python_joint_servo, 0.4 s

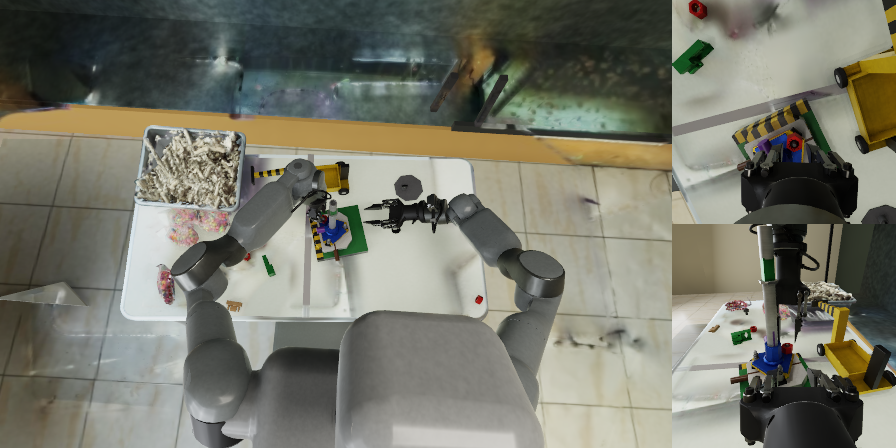R joints -8 56 -66 44 59 28 -57, 519 -46 136, 3 90 -43, 100 -3 -1, 44. L joints 14 -66 31 -64 -153 -18 -77, 518 97 109, -3 -14 -99, 98 -20 0, 37. Camera 70 47 1388, 32 0 -95, 5 -100 1
right.servo_j([-0.134, 0.984, -1.159, 0.773, 1.026, 0.493, -1.002])
right.gripper.move(0.044)
left.servo_j([0.241, -1.153, 0.540, -1.119, -2.678, -0.321, -1.338])
left.gripper.move(0.037)

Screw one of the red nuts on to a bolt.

right.gripper.move(0.045)
left.servo_j([0.234, -1.169, 0.556, -1.080, -2.673, -0.232, -1.333])
